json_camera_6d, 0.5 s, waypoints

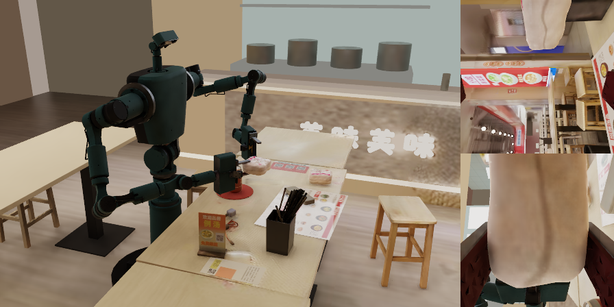R 66 56 1760, 82 -19 54, -1 94 35, 42. L 122 -8 1902, 34 33 -88, 0 94 35, 78. Camera 868, 0 -94 -34
{"right": {"position": [0.066, 0.056, 1.760], "rotation": [0.568, 0.297, -0.768, -0.013, 0.936, 0.352], "gripper": 0.042}, "left": {"position": [0.122, -0.008, 1.902], "rotation": [-0.940, 0.123, -0.318, 0.004, 0.937, 0.350], "gripper": 0.078}}

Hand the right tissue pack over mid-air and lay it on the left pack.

{"right": {"position": [0.123, 0.037, 1.785], "rotation": [0.667, 0.265, -0.696, -0.009, 0.938, 0.347], "gripper": 0.000}, "left": {"position": [0.122, -0.008, 1.902], "rotation": [-0.940, 0.118, -0.319, 0.001, 0.938, 0.347], "gripper": 0.078}}
